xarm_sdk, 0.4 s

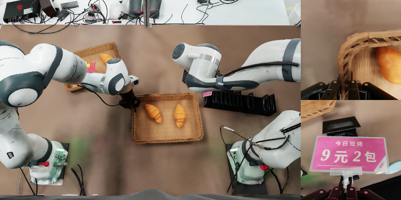R 323 -360 240, 5 -67 -74, 95 -19 24, 8. L 249 84 42, -33 -20 -92, 6 -98 19, 13. Camera -180 -18 1075, 43 0 -90, 0 -100 0
right.set_servo_cartesian([322.5, -359.8, 239.7, 161.8, 38.7, 67.0])
right.set_gripper_position(74)
left.set_servo_cartesian([249.1, 84.1, 42.2, 168.3, 19.8, -0.7])
left.set_gripper_position(124)

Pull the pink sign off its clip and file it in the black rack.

right.set_servo_cartesian([328.1, -391.6, 242.5, 174.9, 41.5, 78.2])
right.set_gripper_position(0)
left.set_gripper_position(0)
